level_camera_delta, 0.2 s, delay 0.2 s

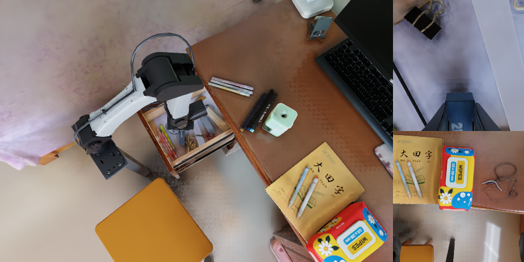R 320 455 -190, 41 86 31, 62 -1 -78, 98. L -57 1007 309, 0 98 20, 100 -1 1, 22. Camera 786, 0 96 26, 100 0 0

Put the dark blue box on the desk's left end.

R500500500500500500501 L506432517502502490490
